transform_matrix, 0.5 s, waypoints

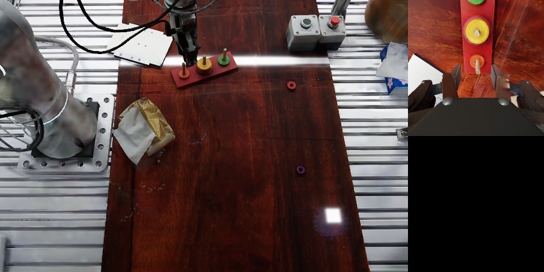R 309 177 93, 0 0 -100, 36 -93 0, 44. Camera 360 -353 847, -1 38 -93, 100 0 0
matrix: 0.933 0.360 0.001 0.309 0.360 -0.933 0.003 0.177 0.002 -0.002 -1.000 0.093; gripper: 0.044

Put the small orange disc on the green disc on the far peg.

matrix: 0.934 0.358 0.003 0.300 0.358 -0.934 0.001 0.171 0.003 0.000 -1.000 0.087; gripper: 0.045
